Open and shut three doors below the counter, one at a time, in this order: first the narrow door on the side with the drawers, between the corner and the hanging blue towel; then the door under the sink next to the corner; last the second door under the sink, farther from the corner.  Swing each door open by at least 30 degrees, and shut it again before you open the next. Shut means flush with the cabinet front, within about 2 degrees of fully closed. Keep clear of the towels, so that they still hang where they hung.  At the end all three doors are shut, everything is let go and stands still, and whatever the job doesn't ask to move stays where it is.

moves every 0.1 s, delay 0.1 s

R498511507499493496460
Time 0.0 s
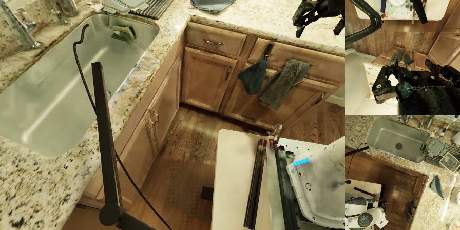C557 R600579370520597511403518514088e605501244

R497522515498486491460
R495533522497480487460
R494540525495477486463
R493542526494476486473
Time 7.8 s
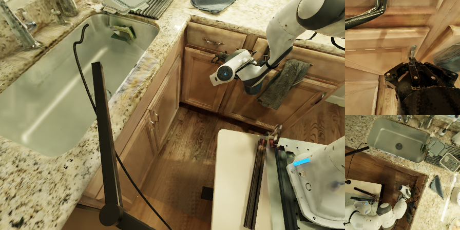C557 R585707459532568566590499457008e607564373

R474499457499516501492
R473499457499514502492
R468500454498515503492
R465500454498515503492
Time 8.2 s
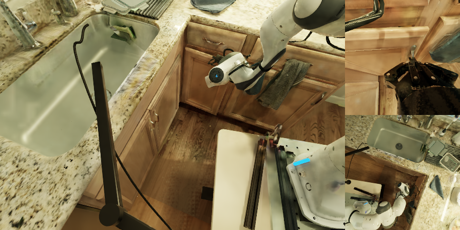C557 R581707451541568561584499446008e603563373

R467500459498513503492
R463500459498513504492
R460500459498514504492
R463500465498513504492
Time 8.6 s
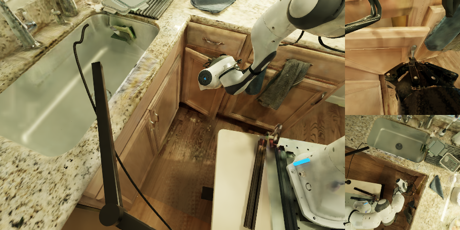C557 R574707441548569555576499435008e598562372

R461500466498514504492
R462500470498513503492
R465500474498513503492
R474499482499510502492
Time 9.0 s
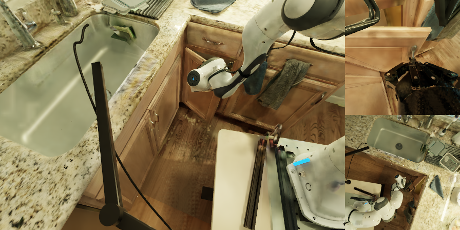C557 R564707432552571547568499427008e593563371

R477499486499509501492
R480500489500509501492
R481500490500508501492
R482500491500508501492
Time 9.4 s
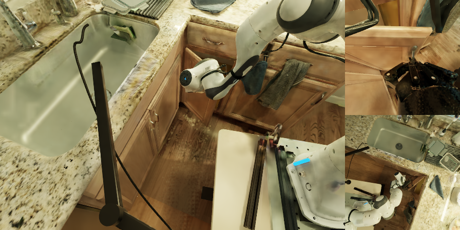C557 R559707427554572543563499422008e590565370

R483500492500507501492
R484500493499507501492
R485500494499506502492
R485500494499506502492
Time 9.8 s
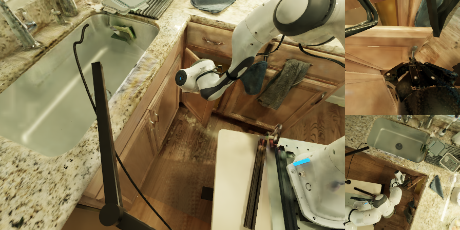C557 R555707425556573540559499419008e587566369

R486500495500505501492
R488500496500505501492
R490500497500504501492
R492500498500503501492
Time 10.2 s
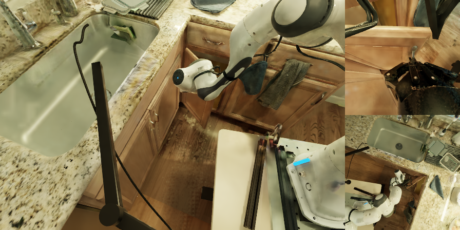C557 R553707424556573538557499417008e586567368

R494500499
R494500499
R494500499
R494500499
R494500499
R507500507500498500492
R519499514501493499492
R531499523502489499492
R540499530502485499492
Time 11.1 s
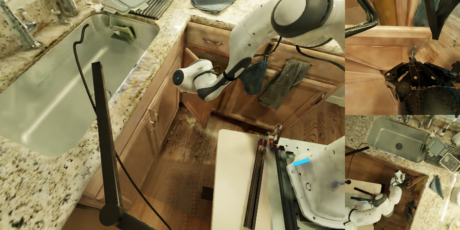C557 R555707425557572540558499418008e587567369

R535499527500486501492
R533499529500485502492
R530499529499484502492
R522499524499486502492
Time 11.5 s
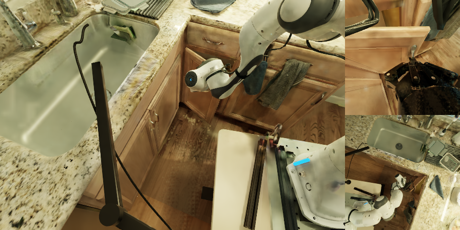C557 R567707434554569549568499427008e592564370

R522499526499485502492
R522499528499485501492
R516499522499487501492
R515499522499488502492
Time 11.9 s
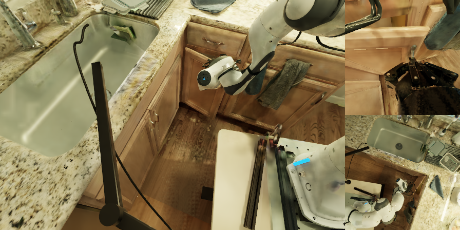C557 R576707443547568556578499437008e596562371

R514499521499489502492
R509499515499492501492
R508499515499493501492
R508499514499493501492
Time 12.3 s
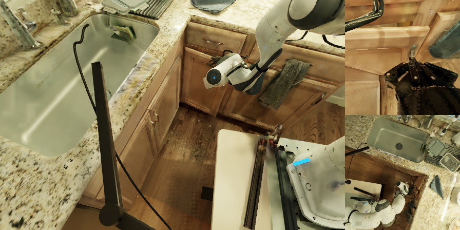C557 R580707450540568561584499445008e600561372

R506499511499495501492
R506499512499495501492
R505499511499495501492
R504499510499496501492
